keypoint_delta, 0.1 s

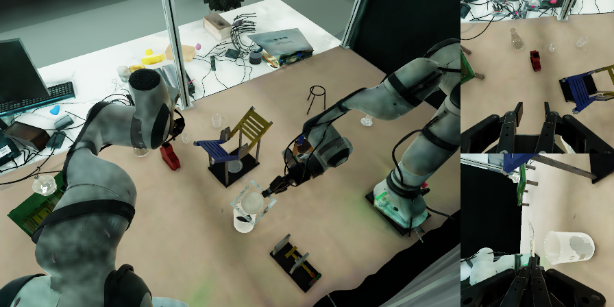R 128 954 526, -86 35 -37, 29 93 22, 0. L -216 744 621, -6 96 29, 91 -7 41, 40. Camera 1154, 0 80 60, 100 0 0

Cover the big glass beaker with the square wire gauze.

R481512493493480506489473500 L500500500496500498504499502
